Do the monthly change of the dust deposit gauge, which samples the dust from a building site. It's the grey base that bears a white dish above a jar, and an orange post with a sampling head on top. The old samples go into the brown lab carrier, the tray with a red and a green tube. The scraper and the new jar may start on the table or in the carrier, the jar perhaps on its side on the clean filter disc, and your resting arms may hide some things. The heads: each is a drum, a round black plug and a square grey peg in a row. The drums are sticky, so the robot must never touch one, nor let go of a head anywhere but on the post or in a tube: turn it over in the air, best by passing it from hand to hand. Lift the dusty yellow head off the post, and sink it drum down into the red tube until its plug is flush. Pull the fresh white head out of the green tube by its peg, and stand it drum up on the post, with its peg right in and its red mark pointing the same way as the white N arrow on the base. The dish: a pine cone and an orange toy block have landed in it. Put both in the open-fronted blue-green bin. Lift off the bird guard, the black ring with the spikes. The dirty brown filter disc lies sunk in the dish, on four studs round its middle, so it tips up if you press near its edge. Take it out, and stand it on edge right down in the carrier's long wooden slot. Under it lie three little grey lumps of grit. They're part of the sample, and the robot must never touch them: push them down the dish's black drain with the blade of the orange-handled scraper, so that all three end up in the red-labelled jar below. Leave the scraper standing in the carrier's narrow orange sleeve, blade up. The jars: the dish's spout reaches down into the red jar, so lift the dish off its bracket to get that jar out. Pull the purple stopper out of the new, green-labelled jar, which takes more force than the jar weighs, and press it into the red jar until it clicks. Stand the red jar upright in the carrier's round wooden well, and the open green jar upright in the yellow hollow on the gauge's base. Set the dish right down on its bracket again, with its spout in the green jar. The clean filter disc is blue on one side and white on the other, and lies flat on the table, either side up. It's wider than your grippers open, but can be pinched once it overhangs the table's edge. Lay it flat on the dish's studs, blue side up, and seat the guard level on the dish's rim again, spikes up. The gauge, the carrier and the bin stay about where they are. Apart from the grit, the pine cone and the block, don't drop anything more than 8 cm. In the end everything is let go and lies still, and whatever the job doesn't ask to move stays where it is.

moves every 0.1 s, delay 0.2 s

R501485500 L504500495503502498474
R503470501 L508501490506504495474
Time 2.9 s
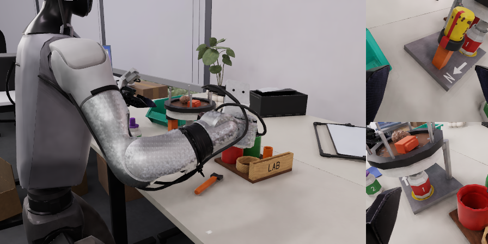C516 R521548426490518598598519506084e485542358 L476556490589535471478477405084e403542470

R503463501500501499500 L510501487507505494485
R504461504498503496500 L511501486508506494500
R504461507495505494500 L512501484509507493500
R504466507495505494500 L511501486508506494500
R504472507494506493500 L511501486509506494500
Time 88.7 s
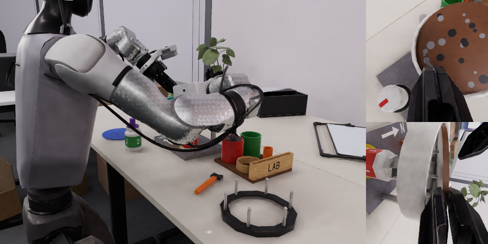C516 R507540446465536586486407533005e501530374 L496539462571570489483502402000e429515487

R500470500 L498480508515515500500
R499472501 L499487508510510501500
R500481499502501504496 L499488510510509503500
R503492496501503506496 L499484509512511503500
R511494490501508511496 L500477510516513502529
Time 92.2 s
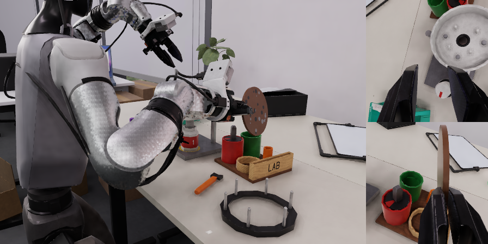C516 R536539417570528565571480432005e482537349 L496520467563576488441538429028e430497486

R514514488501515514496
R512512489500512512496
R510511490500510510496
R509509491500509508496
R509507493501508507496
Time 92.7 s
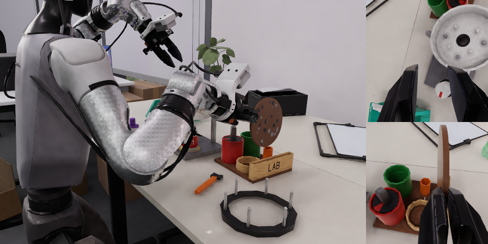C516 R541544414575541552559494420005e486539355 L496520467563576488441538428028e430497486

R508506493501507506496
R508506493501507506496
R507505494500506505496
R505503496500504503496
R502503497
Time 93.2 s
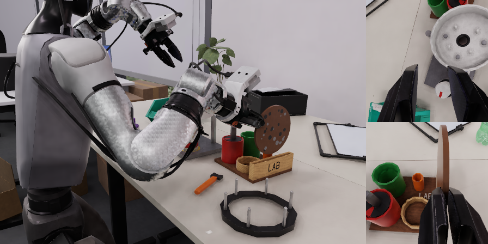C516 R544546412575547546552499415005e488540357 L496520467563576488441538428028e430497486

R501502498
R501501498
R501501497
R501501498
R501500498
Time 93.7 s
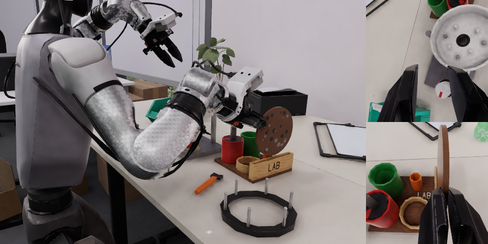C516 R544547412575549545551500414005e488540358 L496520467563576488441538428028e430497486

R502499499
hold
hold
hold
hold
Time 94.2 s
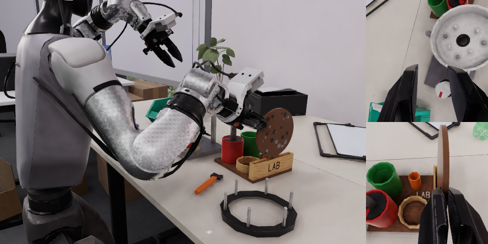C516 R544547411575549544551500414005e488540358 L496520467563576488441538428028e430497486

R499500500
R499501501500499500496
R499502501
R499504501
R500505500
R499506500
R499506501
R499507501
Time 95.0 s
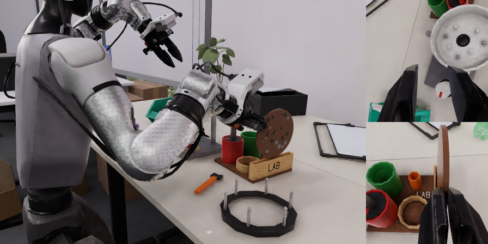C516 R544548411575548545551500414005e488540357 L496520467563576488441538428028e430497486

R499506501
R499506500
R499508500
R499509501
R500510500501500501496
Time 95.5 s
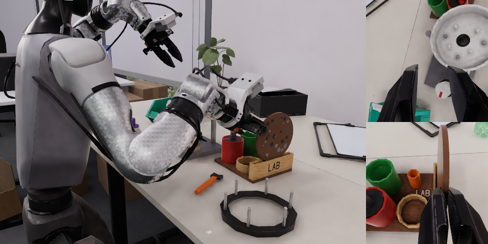C516 R544550411575548545551500414005e486541357 L496520467563576488441538428028e430497486

R500508500
R500509500
R500509500501499501496
R500510500
R500508500
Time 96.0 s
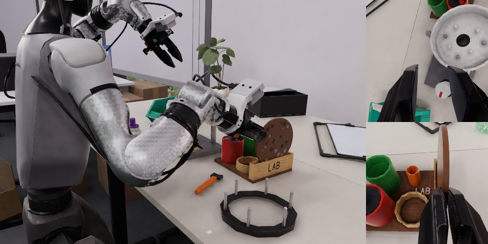C516 R544553411575548546551502414005e485542357 L496520467563576488441538428028e430497486

R499508500501500501496
R499509500
R499510500502500501496
R500508500
R500505500
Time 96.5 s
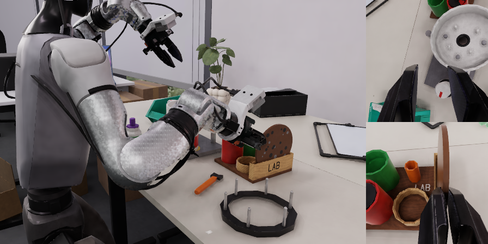C516 R544556411574548546551505414005e483543356 L496520467563576488441538428028e430497486

R500502500
R499502500
R499502500
hold
hold
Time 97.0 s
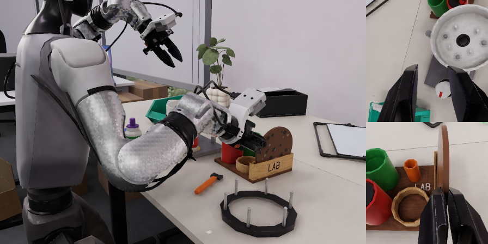C516 R545557411574548547551506414005e482543356 L496520467563576488441538428028e430497486

hold
R499501500500500500516
R499501500500500500516
R499501500500500500513
hold
hold
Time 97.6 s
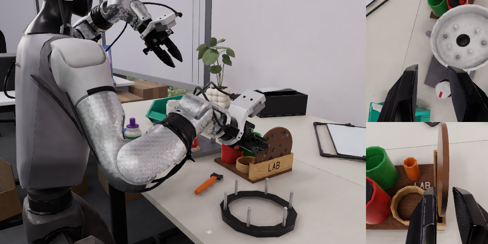C516 R544558411574548547551505414019e481544355 L496520467563576488441538428028e430497486

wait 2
R490493494
R479487487
R476487487498498502500
R479491492497496503500
R479503495493492507500
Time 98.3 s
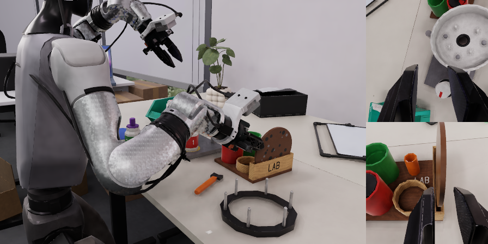C516 R539555407574549546551505414019e480543353 L496520467563576488441538428028e430497486

R476512496490489510500
R474517496488487512509
R472518497487486513509
R472518497487487513506
R472520497487487513500
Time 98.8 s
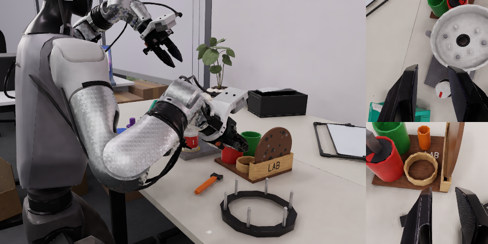C516 R530558406560563549563500422027e481538349 L496520467563576488441538428028e430497486

R473520497488488513500
R477517496489489512500
R480514496491491510500
R487510497494494507500
R489508497495496506500e504487496
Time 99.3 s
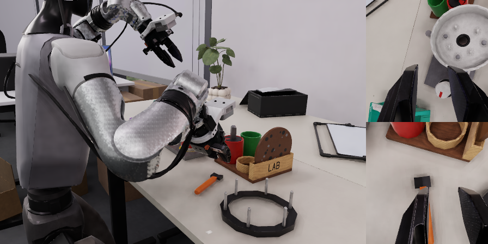C516 R520565405541579546576498435028e485533347 L496520467563576488441538428028e430497486

R491506498496496505500e505485495
R491506499496496505500
R490506501498496505500
R491506499497497505500
R491506497496497505500
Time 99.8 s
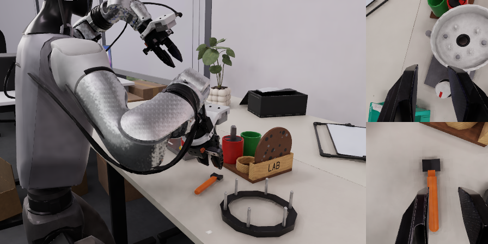C516 R516568404534584543580498440028e487529346 L496520467563576488441538428028e430497486

R493505497496497505500
R496503497497499503500e503491499
R499502498e502492498
hold
hold
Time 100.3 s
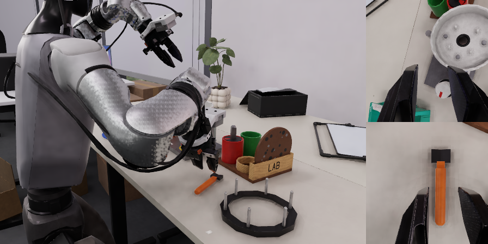C516 R514569403529587540582498443028e488527347 L496520467563576488441538428028e430497486

hold
hold
hold
R502505503
R504511505
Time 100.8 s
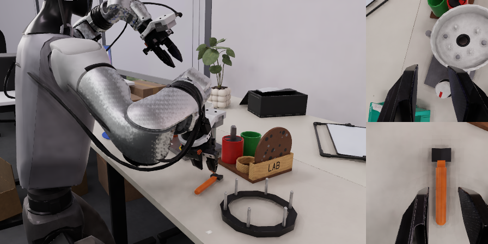C516 R513569404528587540582499443028e488527347 L496520467563576488441538428028e430497486

R504515506
R504511501
R503509501
R503508502
R503509503
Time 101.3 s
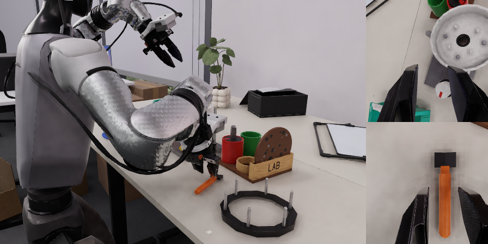C516 R514573406528587541582501443028e488530349 L496520467563576488441538428028e430497486

R503509502
R503509502
R503508503
R502505502
R502503501
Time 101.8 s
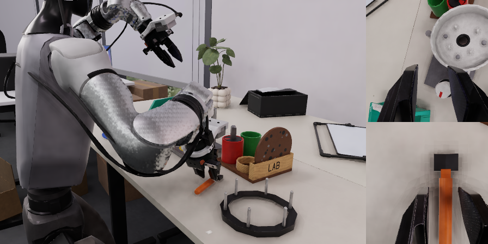C516 R515577407527587540582501443028e488532350 L496520467563576488441538428028e430497486

hold
hold
R500500501500500500471
R500500501500500500471
R500500501500500500484
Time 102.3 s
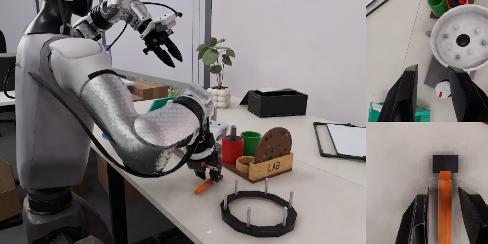C516 R515577407528587540582500443017e489532351 L496520467563576488441538428028e430497486

R500501500500500500489
R500501500500500500489
R499500500500500500489
hold
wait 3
R502488503 L499500499505503495500
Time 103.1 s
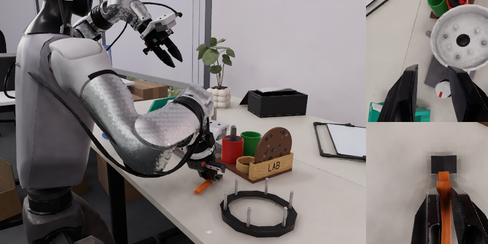C516 R515577408528587540582500443012e490532351 L496520467563576488441538428028e430497486

R505476507501499501490 L499500498510507490500
R510468513504495504490 L500499497513509488500
R515468516506493506490 L502497496513509488500
R516470518506492507490 L502497496511508489500
R516470517506492504490e517475512 L502498498511507490500
R515470516505493502490e515474510 L502498498511507491500
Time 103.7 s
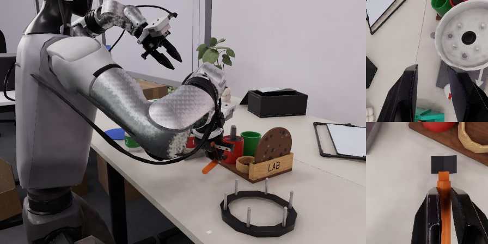C516 R520565415521585549586507450012e495526355 L496521467572569492441555441028e425499486

R514469517506493500490 L503498497511507491500
R509479514505495500490 L502500499507505494500
R509479513504496499490 L502501498507505494500
R509474518505495499490 L503501499509505494500
R512466524506494498490e510476515 L504502498511506493500
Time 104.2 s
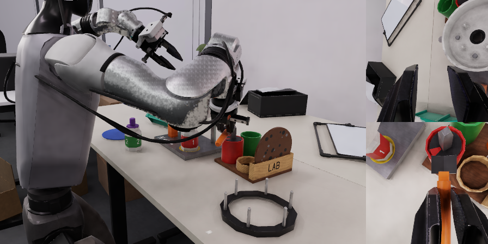C516 R525552423515580558592511462012e502517361 L497520466579560494444570455028e422500486

R509478514504496499490e506480508 L503502499508505495500
R508481516504497500490 L503502499508505495500
R506478523505496501490 L504502498509505494500
R509469530507496500490 L506503497511506493500
R508480518504498501490 L504503498508505495500
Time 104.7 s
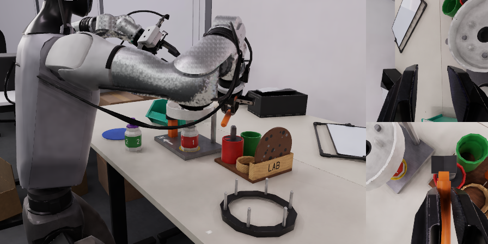C516 R527542432510576565595513470012e504511367 L499521465584554494447578468028e421501486

R507483519503500502490 L505503497508505495500
R506481526504500504490 L506504496509506495500
R504476535505499505490e502479531 L507504496511507494500
R506485521503501503490e500483519 L505503497508505496500
R506487522503502505490 L505503496508505495500
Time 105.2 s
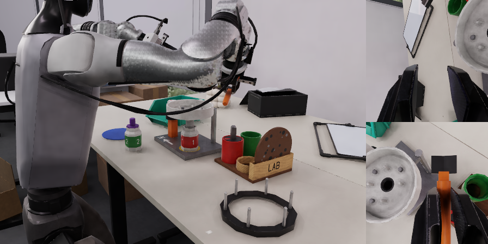C516 R529533444504572570595519475012e506506378 L502521464588548494452586483028e422502487

R501486530504501508490 L507504495508506495500
R503480538505502508490 L509505494510507494500
R507487524504503505490 L507504496508505496500
R507493509502503503490 L510505494510506494500
R506495501 L514506490513508492500
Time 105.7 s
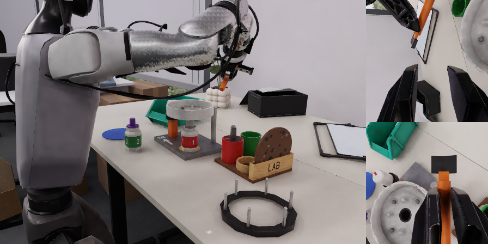C516 R528528457498568573593529476012e506500389 L505522462591542492458591498028e425504487

R502494502 L520508483517509490500
R501493502 L522509483518508490500
R501492502 L516506488513505493500
R500492502 L512504492509502494500
R500495501 L511503491507501495500
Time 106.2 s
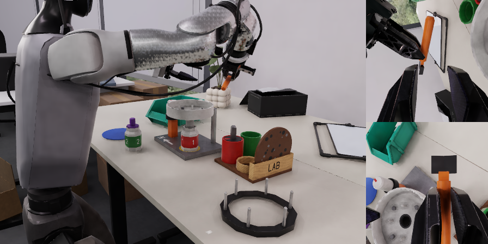C516 R530528457498568573592530474012e505499391 L512525455594533487470593521028e433508487

R500498500 L511502488506502495500
L509502492506501496500
L507502493504501497500
L506501493504501497500
L506500494503501497500
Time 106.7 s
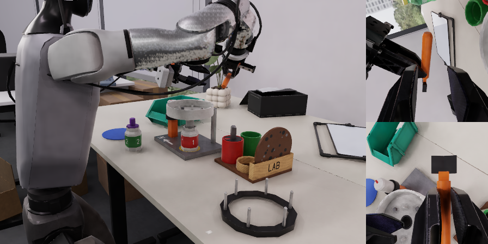C516 R530527457499568573592529474012e505499392 L517527450595529487476593529028e439511485

L505499494503501497500e508507497
L505500494503501497500
L504498495503500497500
L503496497502500497500
L501498499
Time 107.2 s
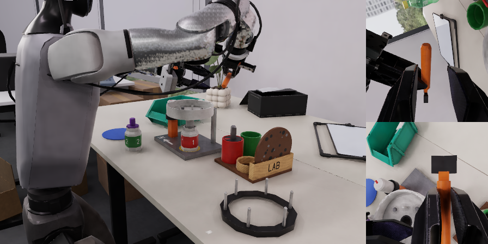C516 R530527457499568573592529474012e505499392 L519528448596526487479592533028e442512484

L500498499
L500498499
L499498498
L499498498
L499498498
hold
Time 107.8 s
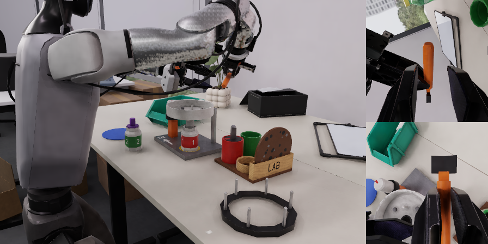C516 R530527457499568573592529474012e505499392 L520528448596526488480592534028e443513484

hold
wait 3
L508501500
L513502499
L516503498499500500500
L511503500
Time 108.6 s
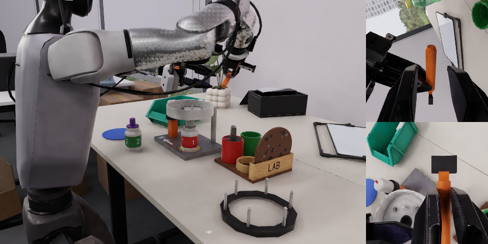C516 R530527457499568573592529474012e505499391 L521528447596525487481592534028e444513483

L509504500
L508503500
L509503498
L509503498
L509503499499500500500
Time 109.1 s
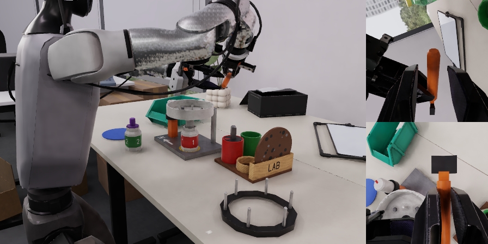C516 R530527457499568573592529474012e505499391 L526528447596524488481592534028e447514481

L509503499
L506503499
L503503499
hold
L500501499499500501472
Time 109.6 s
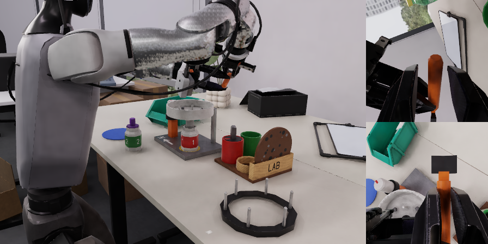C516 R530527457499568573592529474012e505499391 L528529447596523488482593533028e449515480

L500501499499500501472
L500501499500500501484
L500500499500500500488
L500500500500500500489
L500500500500500500489
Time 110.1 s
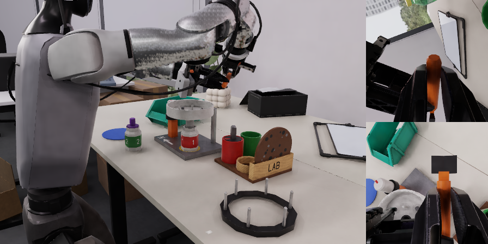C516 R530527457499568573592529474012e505499391 L528529447596524488481593533012e449515480

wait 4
R500500500500500500516
R500500500500500500516
R500500500500500500513
hold
hold
hold
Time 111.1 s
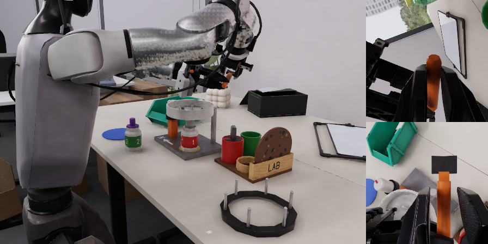C516 R530527457499568573592529474026e505498391 L528529447596524488481593533012e449515480

hold
R501490489
R501480478
R500482479
R502491481502498497500 L498496501493501504490
R507498481504497494500 L496492503486502509490
R517498473509496489500 L495489504481503511490
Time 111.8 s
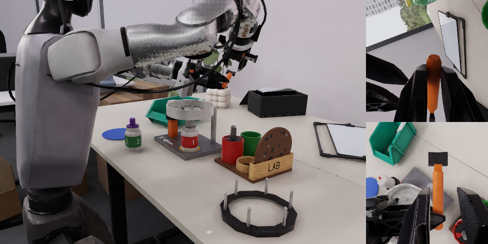C516 R532521451501567574593528474026e505497385 L528530447596525487480593532012e449514481

R518497473511493486500 L495488504480503511490
R515497479509494488500 L496490503486502507490
R506496493505496493500 L496492504485501508490
R500498501502498497500 L496492505483501509490
L495490506479501511490
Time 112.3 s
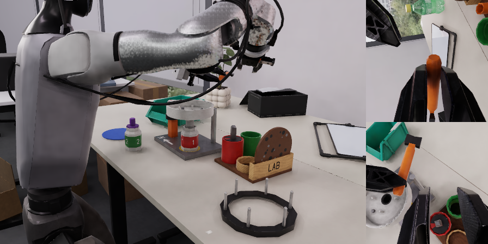C516 R538520441505558581597516482026e506500373 L526526448591534477468594511012e446513482

L495489506478501511490
R502501499 L494490506477502510490
R502501498 L495491506477502510490
R502501499 L495491507477501510490
L495490507478501510490
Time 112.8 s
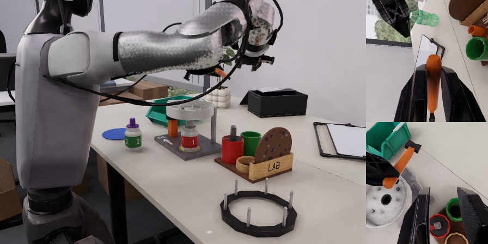C516 R538520441505558582597515483026e506500373 L524523450584540464452586484012e444512483

L494492507477501509490
L494493507477501509490
L494494507477501509490
L495493507477502509490
L495495506477502509490
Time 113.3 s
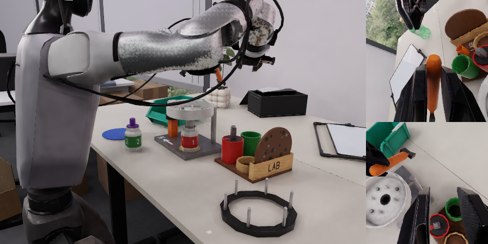C516 R538520441506558582597515483026e506501373 L522521452578539451440569459012e442514484

L495495506477502509490
L494497505477502509490
L494497505477501509490
L494499505477501509490
L494500505477501509490e499513498
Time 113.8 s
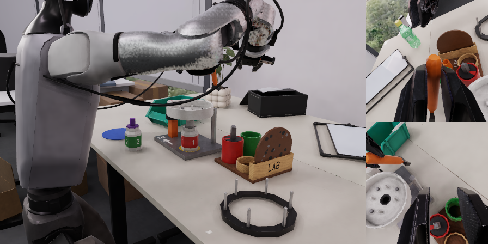C516 R538520441506558582597515483026e506501373 L520521455572532438431543442012e442517484

L494502505478502509490e499513498
L494501505480501508490
L495499504484501506490
L495501502485501506490
L495502502485501506490
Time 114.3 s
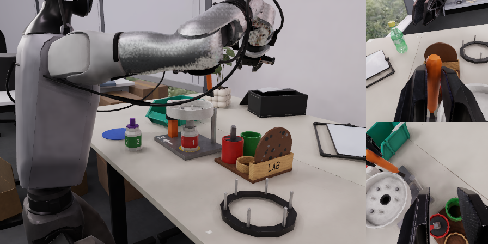C516 R538520441505558582597515483026e506501373 L517523457568522430426516434012e441521483

L495503503485501506490
L496501501489501504490
L498499500494501502490
L499498499
L499498500
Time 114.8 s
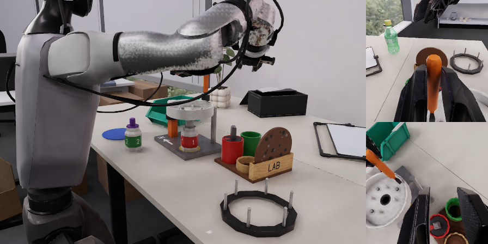C516 R538520441505558582597515483026e506501373 L516524457566515426426500433012e441523483

L499498499
L499497499
L499498499
hold
hold
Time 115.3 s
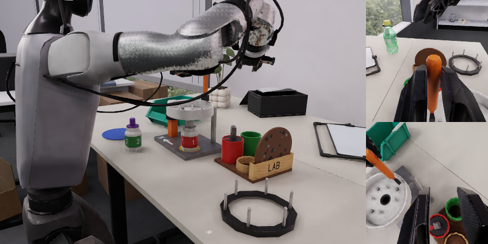C516 R538520441505558582597515483026e506501373 L516524457566515426425499434012e441523483

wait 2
L500508500500501499490
L499516500500502499490
L500519500
L500520500
L501514499
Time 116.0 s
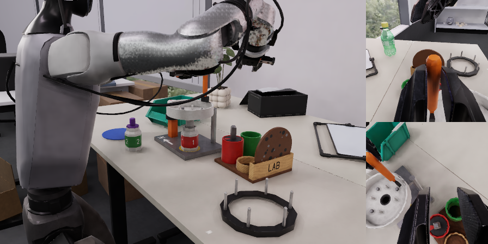C516 R538520441505558582597515483026e506501373 L516527457565512425424499435012e441524482

L501509500
L498505498
L495505496
L490504493
L487502492
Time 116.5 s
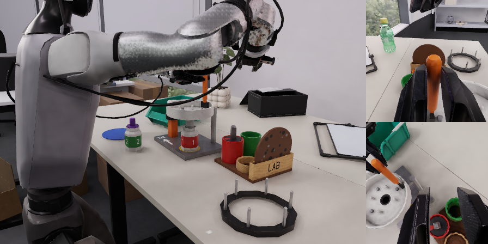C516 R538520441505558582597515483026e506501373 L515529457564513424424500435012e440526482

L485499490
L485498489
L486499489
L486499490
L491491493
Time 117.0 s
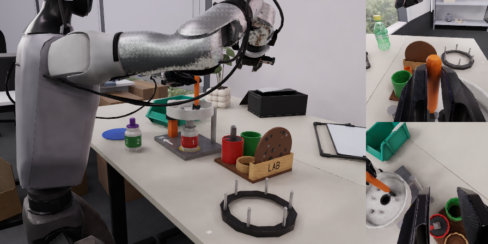C516 R538520441505558582597515483026e506501373 L509530453564514424424500435012e434526483

L496482497
L492485494
L485491490
L475498482499499500490
L470499477
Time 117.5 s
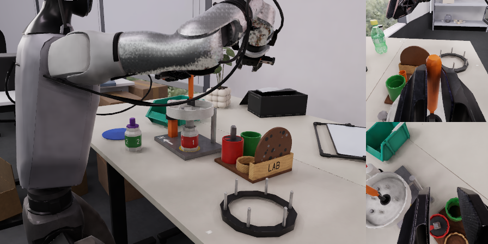C516 R538520441505558582597515483026e506501373 L503526450564514425424500435012e428525485

L475498481
L486499488
L496504495
L499511499
L500515500
